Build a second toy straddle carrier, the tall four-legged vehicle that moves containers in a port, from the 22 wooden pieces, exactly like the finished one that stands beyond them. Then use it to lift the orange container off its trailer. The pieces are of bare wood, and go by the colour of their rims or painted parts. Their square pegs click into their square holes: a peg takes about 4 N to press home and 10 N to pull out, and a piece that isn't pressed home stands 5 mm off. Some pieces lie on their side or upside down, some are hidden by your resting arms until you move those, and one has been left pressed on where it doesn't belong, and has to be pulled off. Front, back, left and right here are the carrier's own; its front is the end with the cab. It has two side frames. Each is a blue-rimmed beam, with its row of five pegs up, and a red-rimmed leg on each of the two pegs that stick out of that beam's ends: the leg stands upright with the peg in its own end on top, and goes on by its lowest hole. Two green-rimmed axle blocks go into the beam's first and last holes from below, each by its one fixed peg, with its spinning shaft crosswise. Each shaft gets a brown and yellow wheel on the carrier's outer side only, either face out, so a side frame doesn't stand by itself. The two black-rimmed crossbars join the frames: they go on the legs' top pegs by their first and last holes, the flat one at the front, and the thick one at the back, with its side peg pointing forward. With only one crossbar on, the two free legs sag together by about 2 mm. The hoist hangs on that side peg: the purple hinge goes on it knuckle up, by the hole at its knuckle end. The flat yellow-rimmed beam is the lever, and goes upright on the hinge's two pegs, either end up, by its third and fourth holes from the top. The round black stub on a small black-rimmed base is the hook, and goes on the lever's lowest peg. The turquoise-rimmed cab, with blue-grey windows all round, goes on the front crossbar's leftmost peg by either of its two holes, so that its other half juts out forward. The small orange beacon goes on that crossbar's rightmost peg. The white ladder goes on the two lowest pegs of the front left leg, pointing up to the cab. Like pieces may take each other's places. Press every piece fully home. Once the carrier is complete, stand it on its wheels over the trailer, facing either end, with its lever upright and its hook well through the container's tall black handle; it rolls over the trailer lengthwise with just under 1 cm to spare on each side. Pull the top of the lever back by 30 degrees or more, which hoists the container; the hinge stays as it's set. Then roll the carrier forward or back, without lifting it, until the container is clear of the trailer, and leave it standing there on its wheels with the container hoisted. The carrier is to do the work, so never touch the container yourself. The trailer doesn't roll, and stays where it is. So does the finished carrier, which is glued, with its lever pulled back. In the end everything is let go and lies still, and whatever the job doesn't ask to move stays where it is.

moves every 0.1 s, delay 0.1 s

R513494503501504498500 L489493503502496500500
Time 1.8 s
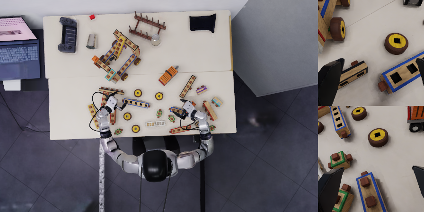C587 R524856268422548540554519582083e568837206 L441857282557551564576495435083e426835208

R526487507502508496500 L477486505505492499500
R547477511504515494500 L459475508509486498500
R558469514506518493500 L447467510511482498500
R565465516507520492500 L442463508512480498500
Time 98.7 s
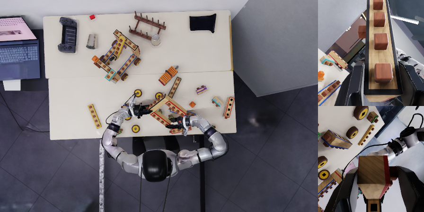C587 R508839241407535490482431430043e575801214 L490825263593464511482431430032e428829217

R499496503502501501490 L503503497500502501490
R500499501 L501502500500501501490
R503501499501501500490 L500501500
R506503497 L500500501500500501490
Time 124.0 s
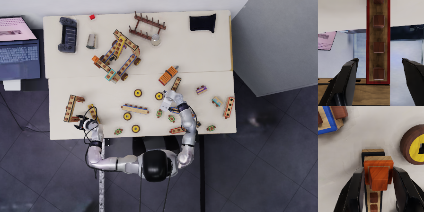C587 R513868282498600501410497543031e536810244 L371853246416550521476501403051e414808195

R503498497
R502495497
R502493499
R500493500
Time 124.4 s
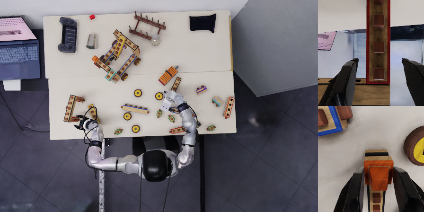C587 R514868281500600500410500543031e537810244 L371853246416550521476501403051e414808195

R499494501
R498496501
R498497502
R498497502
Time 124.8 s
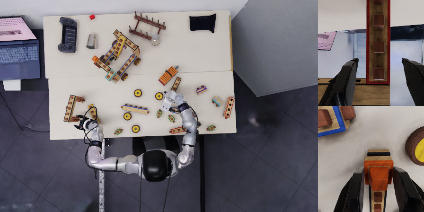C587 R515868281500600499410500543031e537810244 L371853246416550521476501403051e414808195

R499498502
R498498501
R498498501
R498498501
R498497501
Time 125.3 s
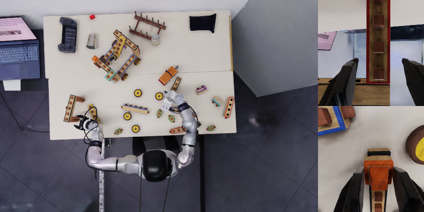C587 R515868281500600500410500543031e537810244 L371853246416550521476501403051e414808195

R498498501
R498498501
R499498501
hold
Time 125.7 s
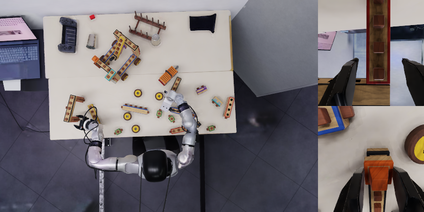C587 R514867281500600500410500543031e537809244 L371853246416550521476501403051e414808195

hold
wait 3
R502501501
R501501501
hold
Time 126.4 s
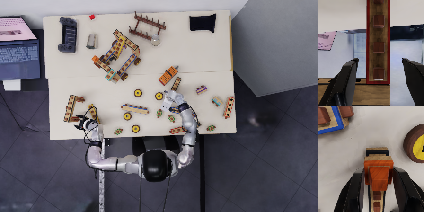C587 R515867281499600500410499543031e536809244 L371853246416550521476501403051e414808195

R500502499
R500503499
R500503499
R502504500
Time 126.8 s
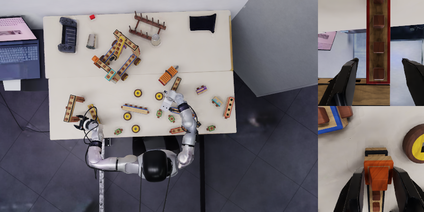C587 R514867281499600500410499543031e536810244 L371853246416550521476501403051e414808195

R502505499
R503505500
R503505499
R504505499
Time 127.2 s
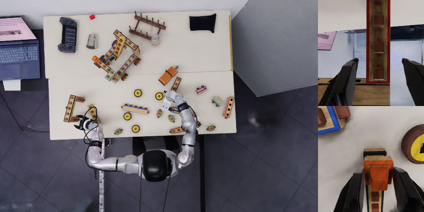C587 R514868281498600500410498543031e536810244 L371853246416550521476501403051e414808195

R503506499
R504507499
R504506500
R504506499
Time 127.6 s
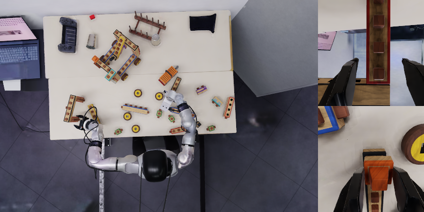C587 R514868282498600501410498543031e536810244 L371853246416550521476501403051e414808195

R504506498
R504506498
R503506497
R503506497
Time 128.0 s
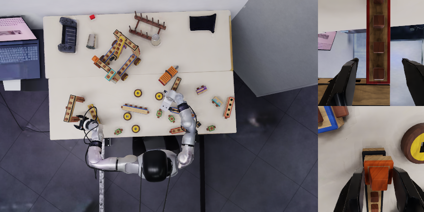C587 R514868282498600501410498543031e535810244 L371853246416550521476501403051e414808195

R503505497
R504505498
R504505498
R504505498
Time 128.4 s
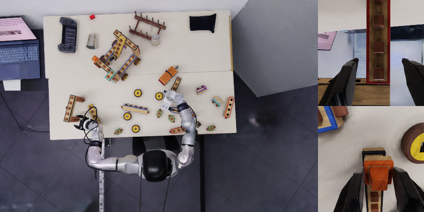C587 R514868282498600501410498543031e535810244 L371853246416550521476501403051e414808195

R503505497
R503505497
R503505497
R504505498
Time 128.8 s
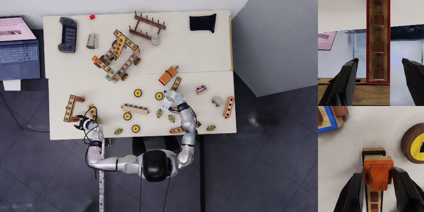C587 R514868282498600501410497543031e536810244 L371853246416550521476501403051e414808195

R504501498
R504498498
R503496497
R503493498
R501493500
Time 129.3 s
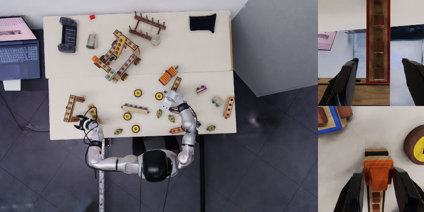C587 R515868281500600500410500543031e536810244 L371853246416550521476501403051e414808195

R499494501
R498496502
R498496503
R499497503
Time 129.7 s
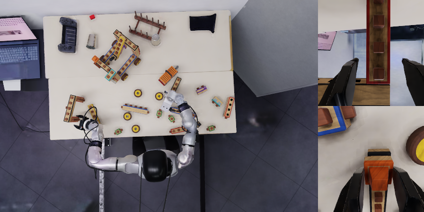C587 R515868281500600499410500543031e537810244 L371853246416550521476501403051e414808195

R499497502
R498497501
R498497501
R499497502
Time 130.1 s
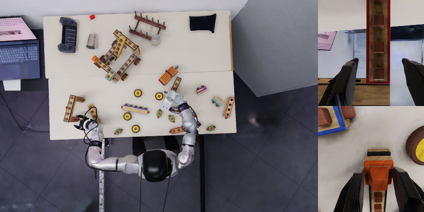C587 R515868281500600499410500543031e536810244 L371853246416550521476501403051e414808195

R499497502
R499498502
R499498501
hold
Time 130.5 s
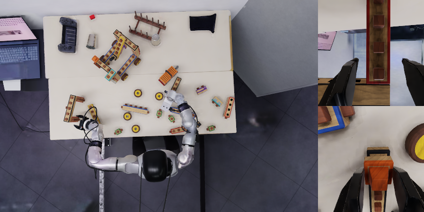C587 R515867281500600500410500543031e536810244 L371853246416550521476501403051e414808195

hold
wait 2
R500500499
R500501498499500500490
R500502498
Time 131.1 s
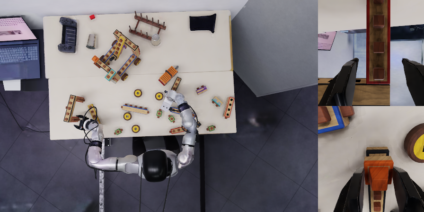C587 R514867281499600500410499543031e536809244 L371853246416550521476501403051e414808195

R501503499
R501503499
R501504499
R501505498
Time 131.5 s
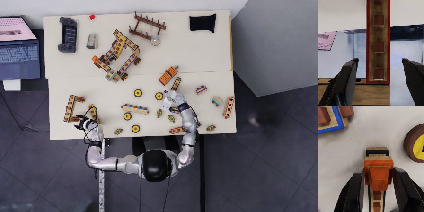C587 R514867281499600500410499543031e536810244 L371853246416550521476501403051e414808195

R501505498
R501506498
R503506499
R503507499
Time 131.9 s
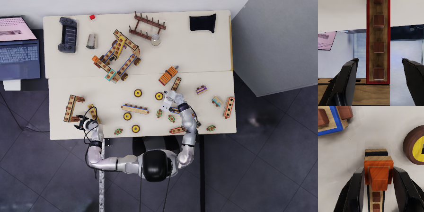C587 R514868281498600499410499543031e536810244 L371853246416550521476501403051e414808195

R503507499
R503506499
R503506499
R503506498
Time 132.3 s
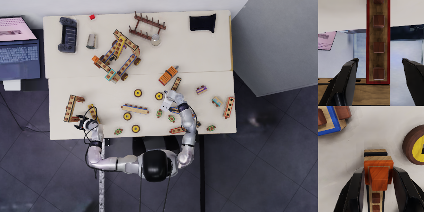C587 R514868281498600500410498544031e536810244 L371853246416550521476501403051e414808195

R503506498
R503506497
R504506498
R503506497
R503505498
R503506497
R503506498
R503505497
R503505497
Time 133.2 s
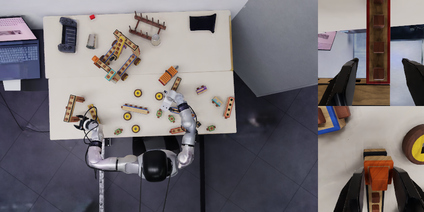C587 R514868281498600500410498543031e536810244 L371853246416550521476501403051e414808195

R503506497
R504505498
R503505498
R503502497
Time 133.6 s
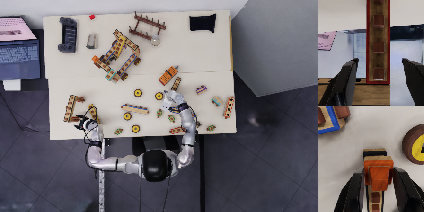C587 R514868281498600500410498543031e536810244 L371853246416550521476501403051e414808195

R503498497
R502496497
R502493499
R501493500
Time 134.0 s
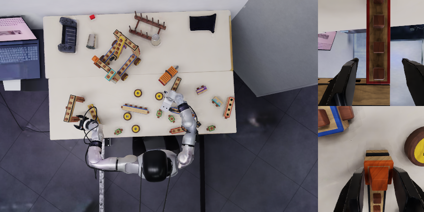C587 R515868280500600499410500543031e536810244 L371853246416550521476501403051e414808195

R500494501
R499496502
R499497502
R499497503
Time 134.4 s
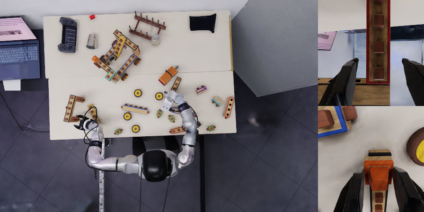C587 R515868280500600499410501543031e537810244 L371853246416550521476501403051e414808195

R498498502
R499498502
R499498501
R499498501
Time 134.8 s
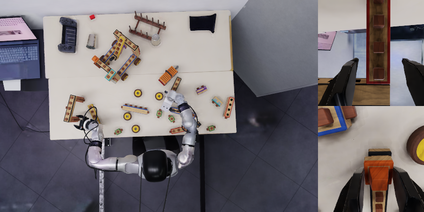C587 R515868281500600499410501543031e537810244 L371853246416550521476501403051e414808195

R499498501
R499498501
R499498501
R499498501
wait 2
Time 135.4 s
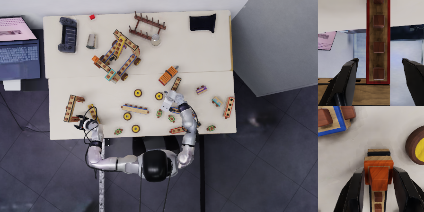C587 R515867281499600499410500543031e536810244 L371853246416550521476501403051e414808195

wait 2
R500500501
R498500502499500501490
R498500502
hold
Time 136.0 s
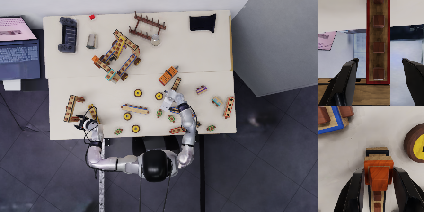C587 R514867281498600499410499543031e535810244 L371853246416550521476501403051e414808195

hold
hold
hold
hold
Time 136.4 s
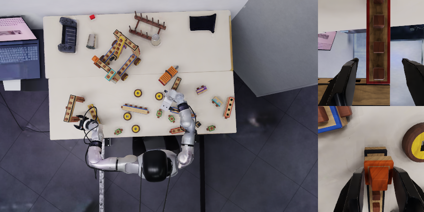C587 R514867281498600498410499543031e535810244 L371853246416550521476501403051e414808195

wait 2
R502501499
R503501498
R502501498
R502501499
R502502500
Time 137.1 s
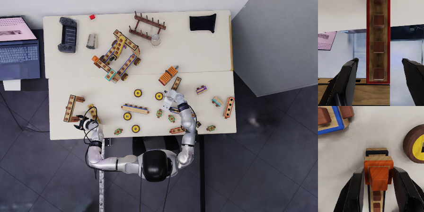C587 R514867281498600498410499543031e535810244 L371853246416550521476501403051e414808195

R502503500
R501503499
R499503498
R500504498
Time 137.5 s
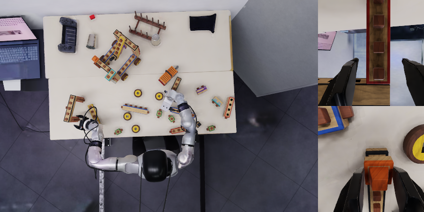C587 R514867281498600498410499543031e535810244 L371853246416550521476501403051e414808195

R503504499
R505503501
R505502502
R504502502
